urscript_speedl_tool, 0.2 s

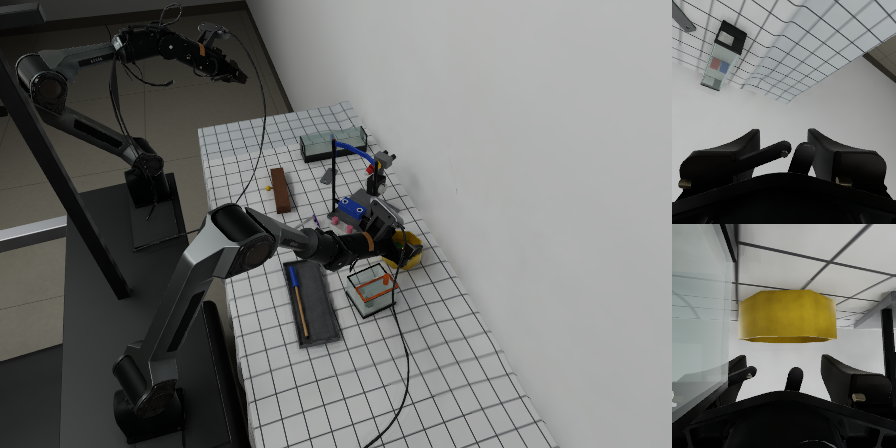R 160 771 703, 75 40 53, -58 0 82, 79. L -253 581 1086, 53 66 53, -77 11 63, 42. Camera 836, 0 72 69, 100 0 0

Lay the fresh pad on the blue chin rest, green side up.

speedl(in_tool([-0.079, 0.016, -0.130, -0.05, 0.00, -0.03]), a=5) # right
rq_move(60) # right
speedl(in_tool([-0.020, -0.167, 0.171, -0.01, 0.58, -0.25]), a=5) # left
rq_move(144) # left
